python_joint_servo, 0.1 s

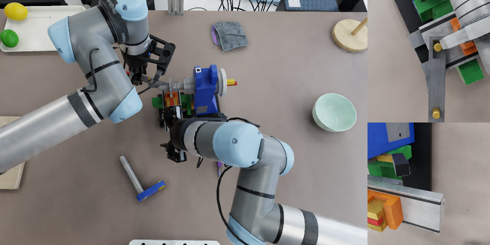R joints 22 -57 96 -55 92 159, 412 32 142, 30 49 -82, -92 -9 -39, 68. L joints -43 -144 -74 -89 -114 51, 599 108 127, 4 7 -100, -94 33 -1, 36. Camera 211 -16 774, 34 -2 -94, 0 -100 1
right.servo_j([0.378, -0.989, 1.684, -0.955, 1.597, 2.769])
right.gripper.move(0.068)
left.servo_j([-0.743, -2.514, -1.284, -1.555, -1.982, 0.897])
left.gripper.move(0.036)

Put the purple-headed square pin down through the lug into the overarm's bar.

right.servo_j([0.370, -0.993, 1.793, -1.267, 1.573, 3.171])
